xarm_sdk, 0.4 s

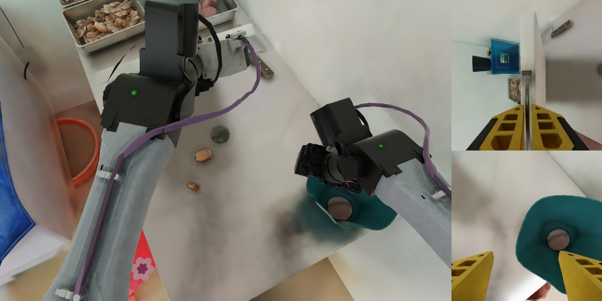R 337 -169 156, 36 -11 -93, -39 -92 -5, 73. L 499 82 359, 85 -16 -50, -53 -18 -83, 4. Camera 90 68 750, 47 -5 -88, -11 -99 0
right.set_servo_cartesian([337.5, -169.4, 156.2, -177.1, -21.9, -24.4])
right.set_gripper_position(664)
left.set_servo_cartesian([499.4, 82.2, 358.8, -121.3, -13.8, -92.3])
left.set_gripper_position(37)

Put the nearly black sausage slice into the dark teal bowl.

right.set_servo_cartesian([402.8, -67.5, 120.9, -180.4, -37.2, -17.6])
right.set_gripper_position(746)
left.set_servo_cartesian([503.7, 81.1, 371.2, -118.2, -14.6, -92.6])
left.set_gripper_position(0)
